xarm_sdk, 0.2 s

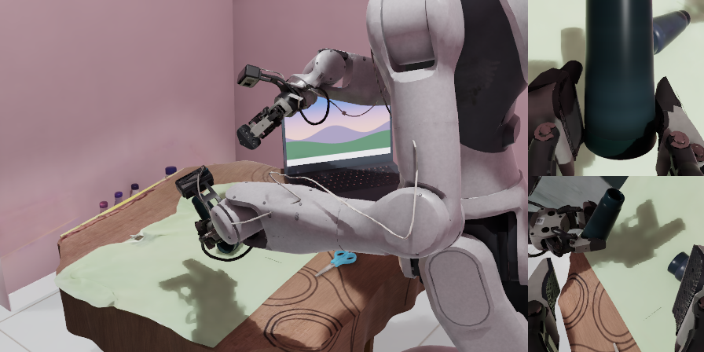R 402 7 268, 39 81 -43, 61 -58 -54, 85. L 386 175 133, 58 -60 -55, -53 -79 30, 45. Camera -241 1241 817, 40 -82 -42, -90 -44 0
right.set_servo_cartesian([401.9, 7.1, 267.6, -128.9, -46.3, 4.9])
right.set_gripper_position(597)
left.set_servo_cartesian([385.5, 174.8, 132.5, 151.4, -51.1, -10.7])
left.set_gripper_position(319)

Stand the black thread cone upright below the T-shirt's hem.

right.set_servo_cartesian([398.0, 28.9, 255.2, -125.2, -44.9, 5.2])
right.set_gripper_position(553)
left.set_servo_cartesian([382.7, 174.8, 138.1, 150.2, -54.1, -14.2])
left.set_gripper_position(201)
